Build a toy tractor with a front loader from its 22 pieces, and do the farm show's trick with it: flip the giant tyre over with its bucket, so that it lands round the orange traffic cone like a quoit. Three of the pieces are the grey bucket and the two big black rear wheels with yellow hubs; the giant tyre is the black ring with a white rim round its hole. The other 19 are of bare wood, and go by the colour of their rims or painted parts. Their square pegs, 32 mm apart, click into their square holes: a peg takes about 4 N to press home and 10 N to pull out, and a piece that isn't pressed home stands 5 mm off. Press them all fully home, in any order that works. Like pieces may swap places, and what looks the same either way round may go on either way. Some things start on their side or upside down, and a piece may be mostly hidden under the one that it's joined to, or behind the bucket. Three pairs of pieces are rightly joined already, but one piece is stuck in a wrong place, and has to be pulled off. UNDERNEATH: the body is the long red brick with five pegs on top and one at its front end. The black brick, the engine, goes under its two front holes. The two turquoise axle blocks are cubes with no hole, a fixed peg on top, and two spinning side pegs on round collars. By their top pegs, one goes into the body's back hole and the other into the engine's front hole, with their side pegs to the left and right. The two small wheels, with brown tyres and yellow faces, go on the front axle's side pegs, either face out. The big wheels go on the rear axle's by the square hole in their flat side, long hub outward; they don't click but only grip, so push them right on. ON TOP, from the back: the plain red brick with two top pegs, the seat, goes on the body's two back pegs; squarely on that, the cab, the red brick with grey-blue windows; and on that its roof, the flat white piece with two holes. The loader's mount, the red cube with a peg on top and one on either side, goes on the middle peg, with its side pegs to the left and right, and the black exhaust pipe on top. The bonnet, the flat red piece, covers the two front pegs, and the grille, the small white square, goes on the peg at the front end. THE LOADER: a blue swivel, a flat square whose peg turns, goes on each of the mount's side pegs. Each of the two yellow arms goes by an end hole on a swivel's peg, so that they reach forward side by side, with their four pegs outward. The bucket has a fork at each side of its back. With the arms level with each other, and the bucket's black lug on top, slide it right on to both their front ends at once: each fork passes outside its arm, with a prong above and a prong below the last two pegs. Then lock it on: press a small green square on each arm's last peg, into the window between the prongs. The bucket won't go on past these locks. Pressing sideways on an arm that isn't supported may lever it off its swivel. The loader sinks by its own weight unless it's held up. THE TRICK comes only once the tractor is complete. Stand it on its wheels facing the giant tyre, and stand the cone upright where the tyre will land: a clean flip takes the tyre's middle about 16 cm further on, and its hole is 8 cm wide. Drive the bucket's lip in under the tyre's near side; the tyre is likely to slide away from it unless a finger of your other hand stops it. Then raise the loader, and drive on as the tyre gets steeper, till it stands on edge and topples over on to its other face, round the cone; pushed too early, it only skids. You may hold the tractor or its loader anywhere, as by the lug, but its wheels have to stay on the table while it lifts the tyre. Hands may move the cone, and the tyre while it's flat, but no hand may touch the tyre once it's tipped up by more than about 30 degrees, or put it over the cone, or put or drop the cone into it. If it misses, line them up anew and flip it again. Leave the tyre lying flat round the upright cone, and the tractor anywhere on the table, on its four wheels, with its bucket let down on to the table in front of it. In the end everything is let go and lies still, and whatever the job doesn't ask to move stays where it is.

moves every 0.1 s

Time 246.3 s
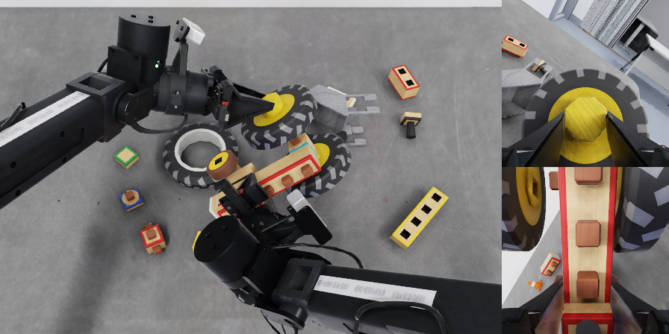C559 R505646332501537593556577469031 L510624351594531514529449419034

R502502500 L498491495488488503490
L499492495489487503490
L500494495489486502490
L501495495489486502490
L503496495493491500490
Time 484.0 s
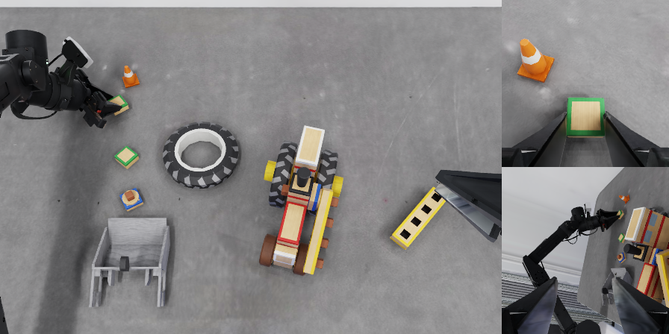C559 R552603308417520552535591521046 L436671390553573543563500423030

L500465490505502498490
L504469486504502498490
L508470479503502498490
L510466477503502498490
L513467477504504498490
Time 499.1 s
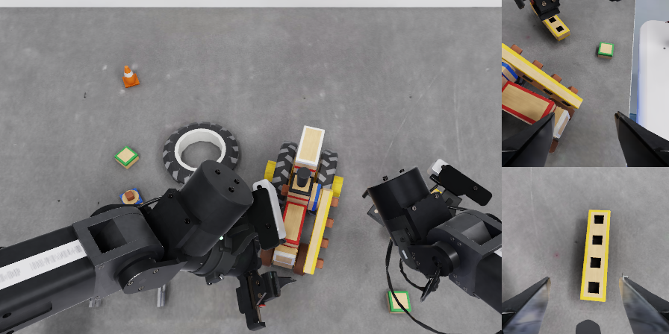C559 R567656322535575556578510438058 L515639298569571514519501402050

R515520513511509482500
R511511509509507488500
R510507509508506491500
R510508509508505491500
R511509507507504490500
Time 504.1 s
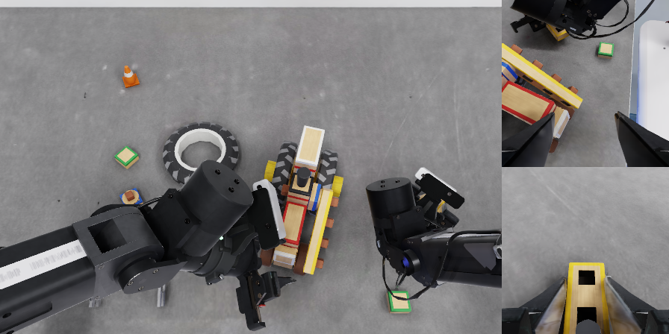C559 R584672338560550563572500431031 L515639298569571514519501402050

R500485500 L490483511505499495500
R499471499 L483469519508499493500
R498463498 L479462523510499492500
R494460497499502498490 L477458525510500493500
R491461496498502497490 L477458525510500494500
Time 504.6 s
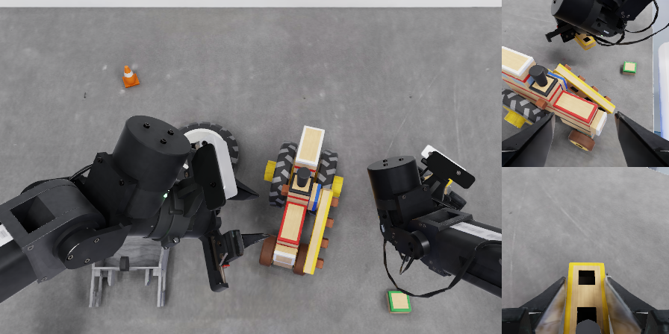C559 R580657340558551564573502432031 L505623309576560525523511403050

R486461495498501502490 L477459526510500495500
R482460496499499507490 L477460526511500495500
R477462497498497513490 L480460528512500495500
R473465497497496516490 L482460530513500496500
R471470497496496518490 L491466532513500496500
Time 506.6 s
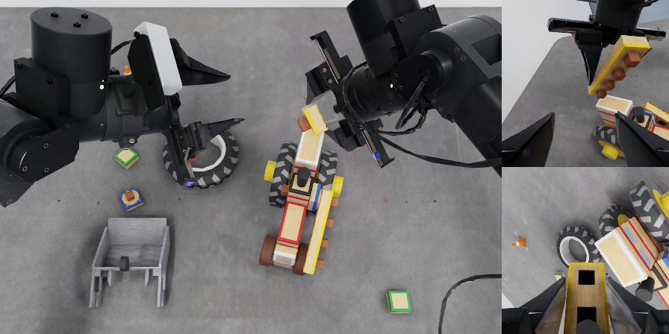C559 R522618341463584539546553429031 L498599333581540544529537412050

R475499501487500516490
R474500501487500515490
R474502501486499514490
R475503501485499514490
R476505500485499514490
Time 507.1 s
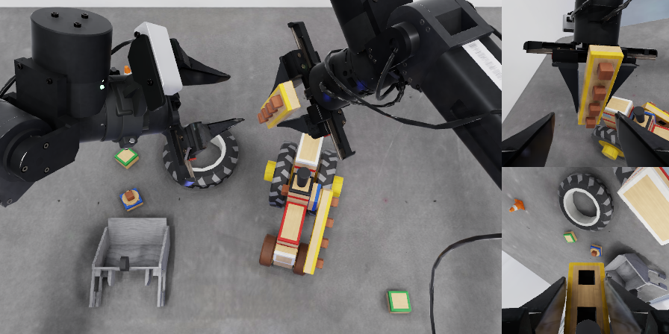C559 R509618342441578519535546418031 L498599333581540544529537412050

R478506500486500512490
R485504501490500508490
R489506502494500505490
R492508502496500503490
R493509503497501502490
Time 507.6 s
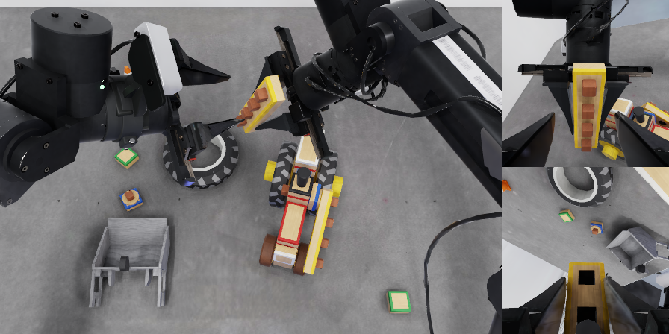C559 R503621342432573509530538413031 L498599333581540544529537412050

R494509502498501502490
R494508502498500502490
R495507502
R495507502498500501490
R495507502497500501490
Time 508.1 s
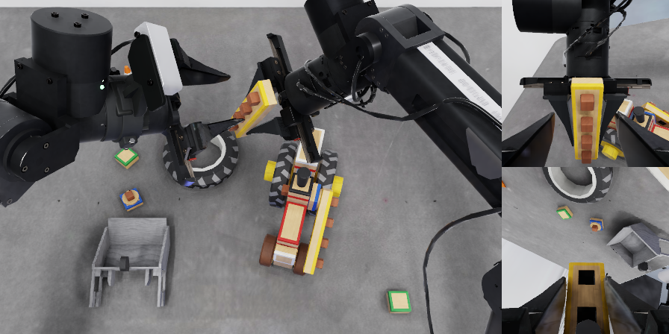C559 R500624342430571506529536411031 L498599333581540544529537412050

R497506502
R499503502
hold
hold
hold
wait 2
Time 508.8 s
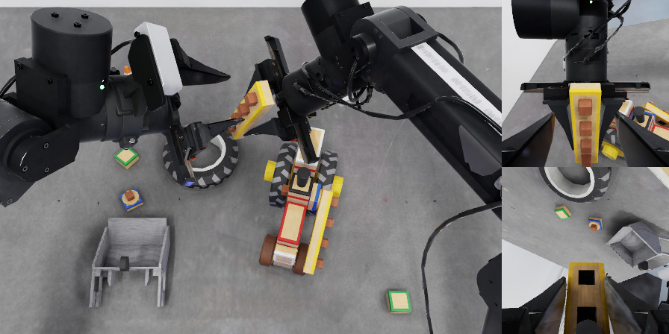C559 R499625342430571505529535411031 L498599333581540544529537412050

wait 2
L506503503498500500500
L511506506
L510505506498500499500
L508501505
L508499504
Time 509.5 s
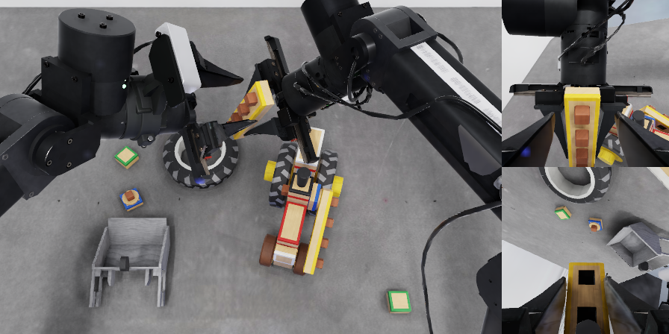C559 R499625343430571505529535411031 L502602335581541542529534411050

L507500505
L506500504
L506500504
L506500504
L505500504
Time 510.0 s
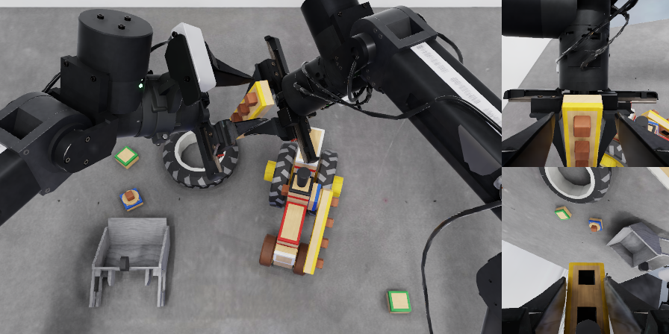C559 R499625343430571505529535411031 L505604336581541542529534410050

L502499502501500500460
L501497501501500500460
L500497501501500500463
L501498500500501500469
L501498500500501499470
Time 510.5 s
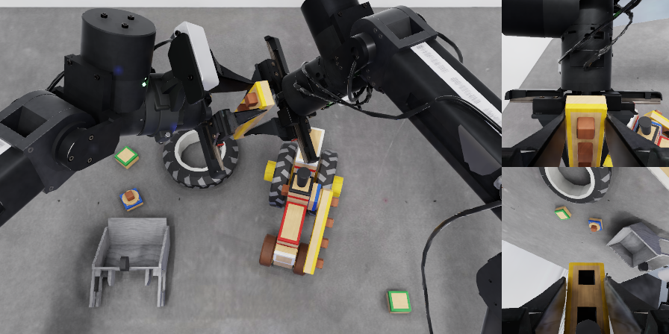C559 R499625343430571505529535411031 L506604337581541542529534411031

L501498499500501499470
L501498499
L501498499
L501498499
L501498499
L501498499
L501498499
L501498499
L501498499
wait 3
R500500500501500500514
R500500500501500500513
R500500500501500500510
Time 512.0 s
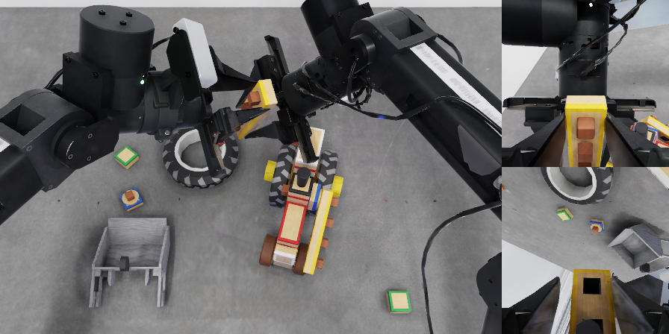C559 R499625343430571506528536411041 L507602336583539540528533410031

R500499498 L497504503501497502490
R500499498 L496505503500497502490
R500499498 L497504502500498502490
L498503501
L498503501
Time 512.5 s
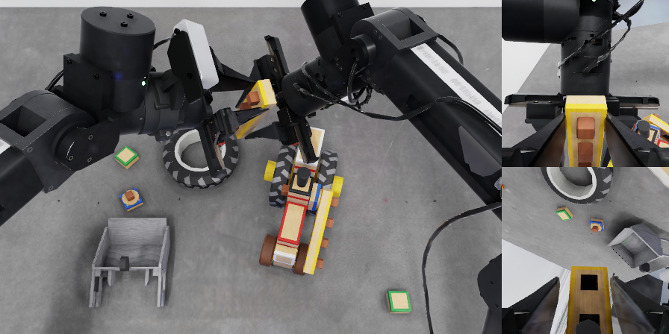C559 R499625343430571506528536411042 L506603337582540542529534411031

L499502501
hold
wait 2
R505495500
R510491500
R514486500
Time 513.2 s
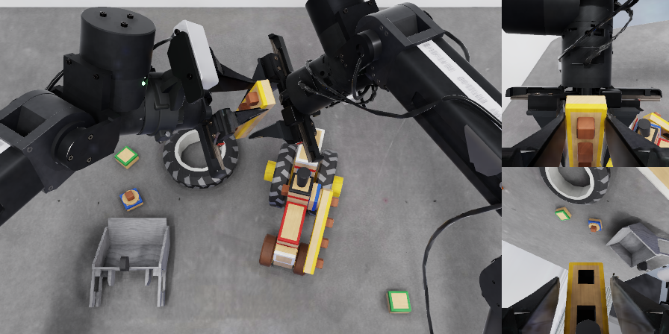C559 R501623343430571506528535411042 L506603337581540542529534411031

R515484500
R520484491500499500516
R526484483500499500516
R525486482500499500508
R523490479502497500500 L494499498500498500490
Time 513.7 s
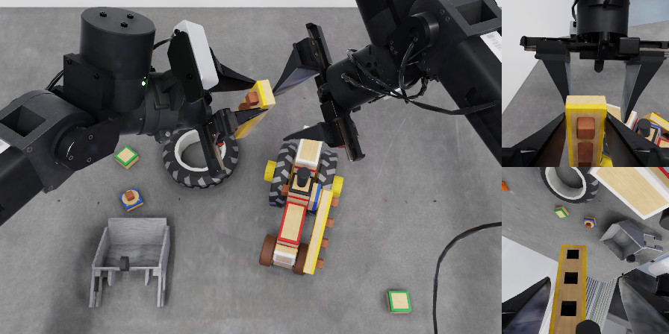C559 R512616337430571507528536411057 L506603337581540542529534411031

R524494475504495499500 L488497496500497500490
R520494478504495499500 L487496496500497499490
R515494484508492497500 L479494494500496499490
R513497486511489495500 L470494492500495500490
R509499490509491496500 L476493493500496500490
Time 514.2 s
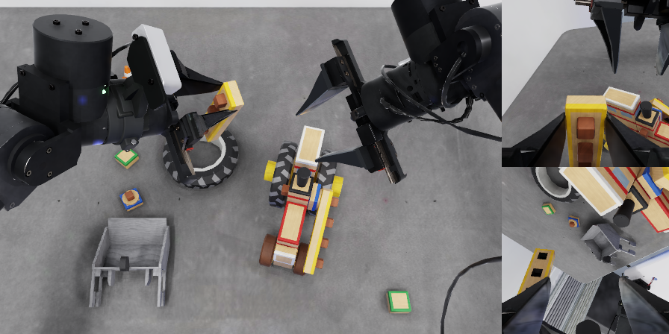C559 R520613328433574507539543419057 L495601335578540548536535413031

R508499491510490496500 L477494491500497499490
R509500491511489495500 L471496489499497499490
R508499493510491495500 L474495491
R508499493511489495500 L475494490500497500490
R508500492512487494500 L471495489500495500490
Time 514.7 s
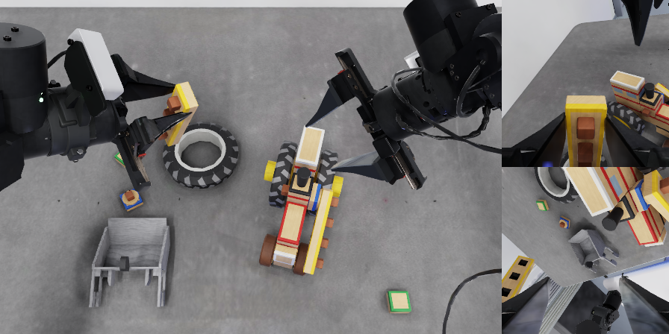C559 R524612324437577508554552434057 L482599332574540554543534416031

R506500493509490495500 L478495491500497500490
R506500493510489495500 L493497495
R507500492512486494500 L501500497
R507499492514484493500 L502499497
R507499492514483492500 L501498497
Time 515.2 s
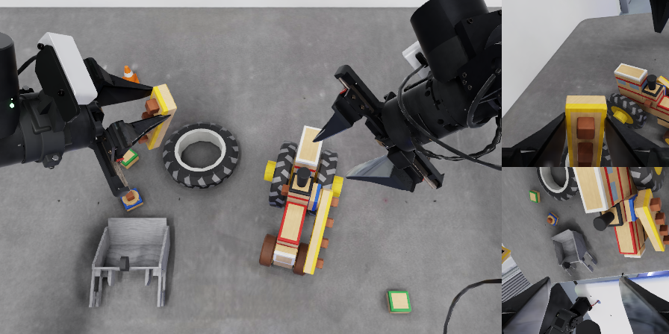C559 R526612320442581510571555456057 L478598331572541556544534417031

R507500492514483492500 L501498498
R506500492514483492500 L502498498
R506500493513483492500 L501498498
R505500494513483492500 L501498499
R505500495513482492500
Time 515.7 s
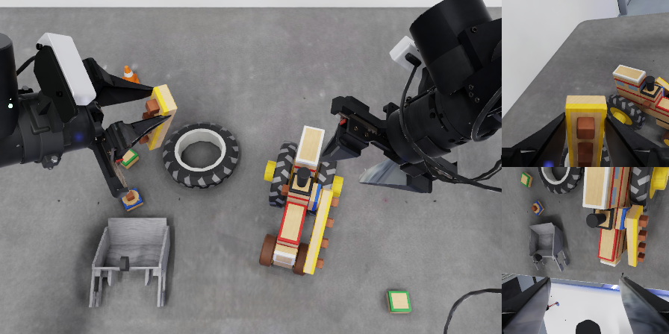C559 R529612316449586512584552485057 L478598330573540555544534417031

R505500495513482492500
R505500495512482492500
R505500495512482492500
R504500496512482492500
R503500496512482492500
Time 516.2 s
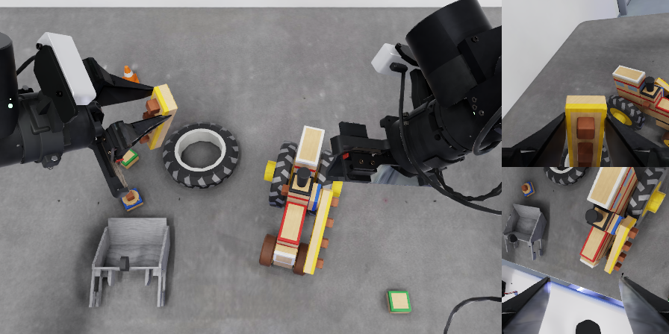C559 R531612313457589515590539521057 L478598330573540555544535417031

R503500496511482492500
R503500496511481492500
R503500497511481491500
R502501497511481491500
R502501498510482491500
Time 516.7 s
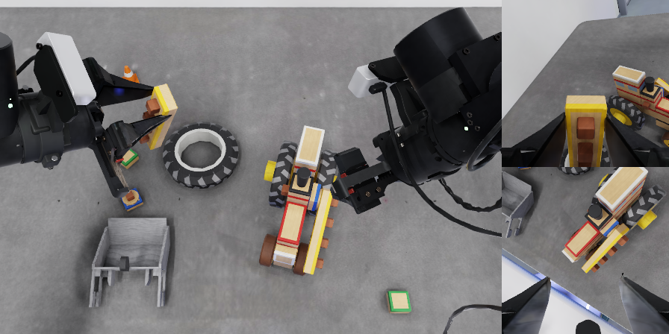C559 R532613311465592518584523549057 L478598330573540555544535417031

R502500498510482492500
R502499499506488495500
R501499500503494498500
hold
hold
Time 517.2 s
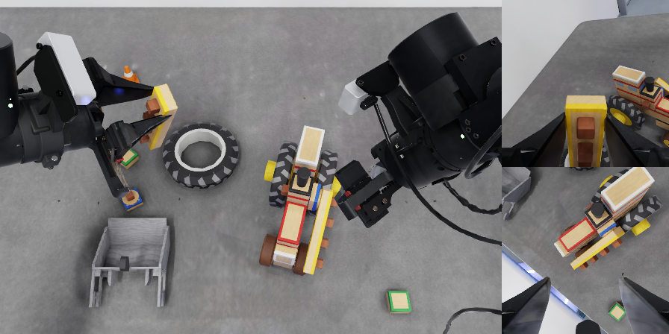C559 R533613311469593519576512563057 L478598330573540555544534417031

hold
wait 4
R499500500503494497500
R500500498506487494500
R501501498508483491500
R502501498508482490500
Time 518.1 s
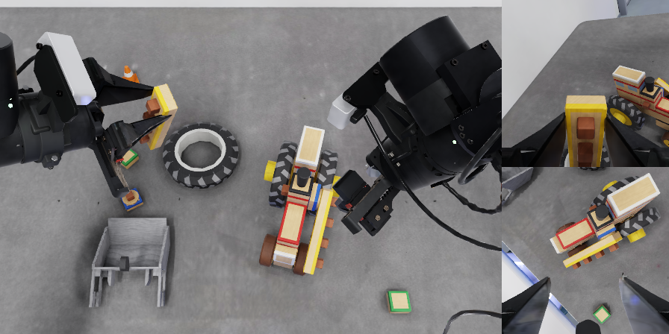C559 R532613310472594522566502576057 L478598330573540555544534417031

R502502498508481490500
R502502498508481490500
R502502498507481490500
R501502498507482490500
R501502498507482490500
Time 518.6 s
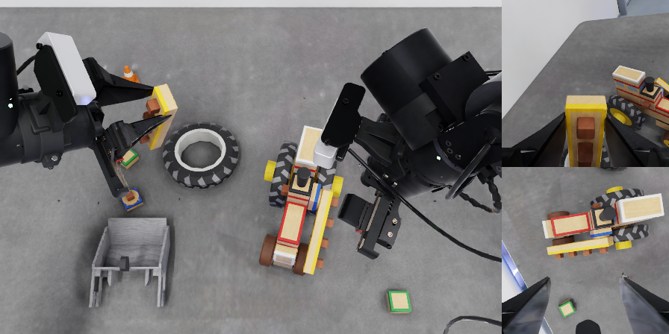C559 R533614309480594526539484591057 L478598330573540555544534417031

R501502498506482490500
R501502500506481490500
R500503500506481489500
R500504500506481489500
R499504500505482489500
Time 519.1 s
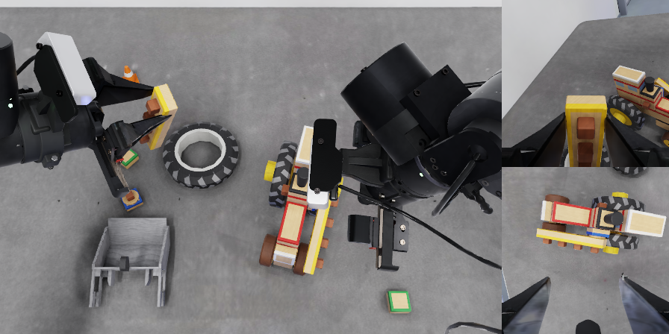C559 R533614309487594530507470595057 L478598330573540555544534417031

R499503501505482489500
R499503501505482488500
R499504501504481488500
R499504502504481488500
R499504502504482488500
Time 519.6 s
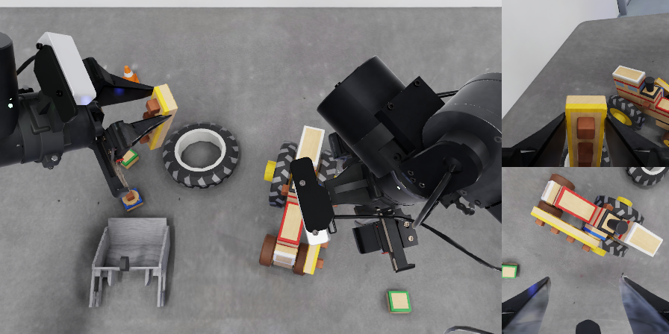C559 R532615310493594534476465591057 L478598330573540555544534417031

R498504502504482488500
R497505503503482488500
R497505503503482488500
R497505504503482487500
R497505504503482487500
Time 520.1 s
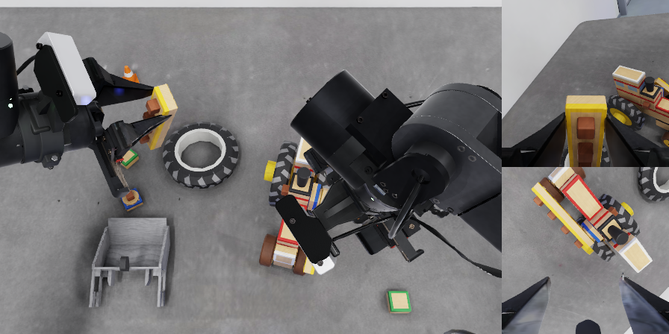C559 R530617312501592540442468575057 L478598330573540555544534417031

R497506505502482487500
R497505505502482487500
R496506505502482487500
R496506506502482486500
R495507507501482486500
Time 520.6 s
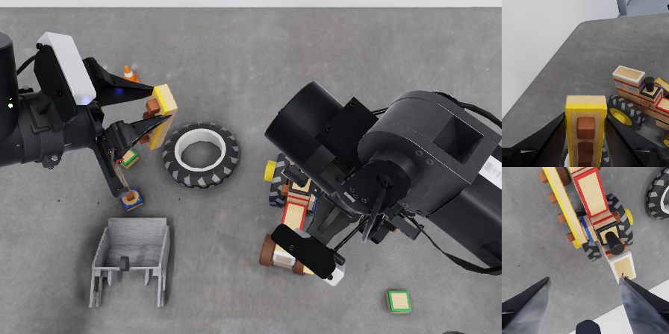C559 R529619315507589544418480554057 L478598330573540555544534417031

R495507508501482486500
R494507510501482486500
R493507511501482486500
R492509514501486489500
R492510515501491492500
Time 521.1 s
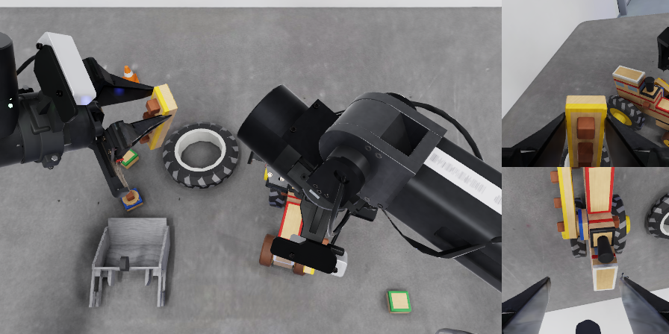C559 R525623320511587548405495531057 L478598330573540555544534417031

R493509515500494494500
R495507512500496496500
R497505508500497497500
R498506506
R499507505
